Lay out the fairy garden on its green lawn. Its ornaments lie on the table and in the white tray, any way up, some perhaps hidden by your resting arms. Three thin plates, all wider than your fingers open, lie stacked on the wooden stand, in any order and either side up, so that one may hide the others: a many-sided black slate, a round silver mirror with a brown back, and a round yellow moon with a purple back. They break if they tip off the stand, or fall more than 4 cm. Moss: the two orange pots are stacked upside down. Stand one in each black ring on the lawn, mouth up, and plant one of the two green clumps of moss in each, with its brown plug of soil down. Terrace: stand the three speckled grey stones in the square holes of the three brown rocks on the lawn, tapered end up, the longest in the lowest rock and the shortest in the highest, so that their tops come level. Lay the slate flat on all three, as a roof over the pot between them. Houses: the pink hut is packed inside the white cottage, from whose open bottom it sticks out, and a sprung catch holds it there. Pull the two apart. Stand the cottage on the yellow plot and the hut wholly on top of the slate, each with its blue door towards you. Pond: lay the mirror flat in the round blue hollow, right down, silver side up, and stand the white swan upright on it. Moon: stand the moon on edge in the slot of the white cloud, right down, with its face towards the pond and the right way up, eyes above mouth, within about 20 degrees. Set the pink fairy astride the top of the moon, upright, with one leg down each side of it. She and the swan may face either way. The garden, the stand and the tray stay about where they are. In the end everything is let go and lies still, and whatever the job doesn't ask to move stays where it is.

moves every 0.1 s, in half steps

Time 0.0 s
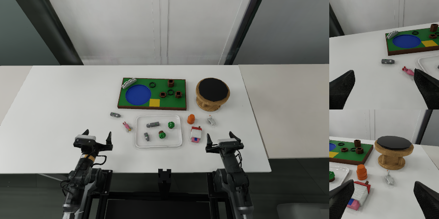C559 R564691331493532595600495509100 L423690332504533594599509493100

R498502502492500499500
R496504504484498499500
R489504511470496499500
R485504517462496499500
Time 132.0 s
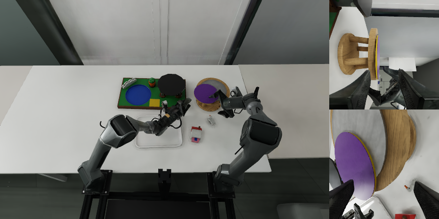C559 R569703380458579545553561442100 L532694379574499567497400502047

R518454476 L530524499500510504500
R514462479 L524522500500508504481
R511468483 L520520502500506504481
R509474485 L516520503500504504490
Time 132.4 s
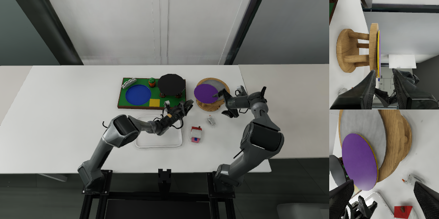C559 R572696377458579545553562442100 L536696379576498565497400501029

R507476487 L514518503
R507478489 L514520503
R505478490 L516518503
R505480492 L516518501500504504500
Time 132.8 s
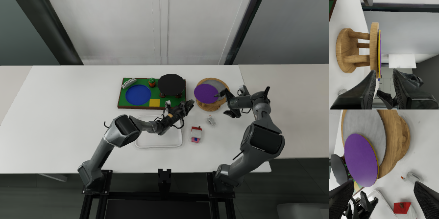C559 R574694375457579544553562442100 L537696379577498564496400501029

R505482492 L514518501500504504500
R503486494 L510518501
R500490496 L508516501
R500492498 L506514501
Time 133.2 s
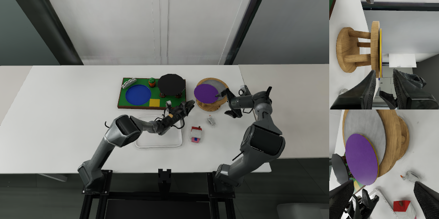C559 R574693374457579544553562442100 L537697379577498564497400500029

R498492498 L506512501
R498492498 L506512501
R498492498 L504512502
R500494500 L502508502
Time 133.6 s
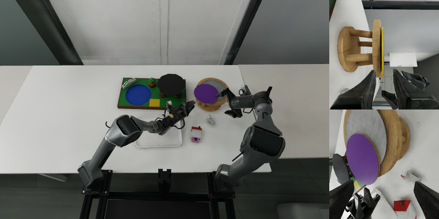C559 R574692374458579545553562442100 L538698379578499563498400500029

L500504502
hold
hold
hold
L515500515
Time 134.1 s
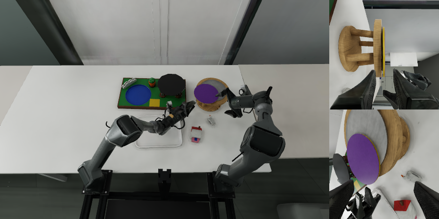C559 R574692374457579545553562442100 L539699379578499563498400501029

L527500528
L524500526
L520502526
L516502525
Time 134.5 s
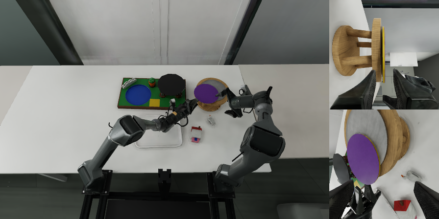C559 R574692374458579545553562442100 L543698383578499562498400500029

L516502525
L512502519
L509500515
L509500515
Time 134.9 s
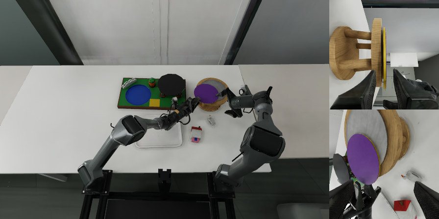C559 R574692374458579545553562442100 L546699386578499562498400501029

L509500515
L509500515
L509500515
L505500512
